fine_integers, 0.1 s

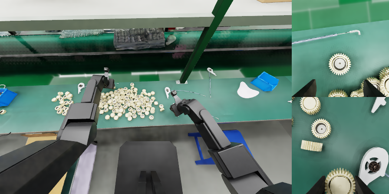R 458 -156 80, 35 24 -91, 52 -85 -2, 30. L 656 297 63, 43 -3 -90, -8 -100 0, 49. Base. Camera 218 24 645, 50 0 -87, 0 -100 0
45835,-15567,8016,-28320,-7845,-6219,3023,65587,29673,6279,30437,-1194,6988,4935,0,0,0

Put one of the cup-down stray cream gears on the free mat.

47534,-18840,8438,-28616,-7713,-6382,2346,65565,29677,6259,30426,-1177,6998,4982,-16,-27,0
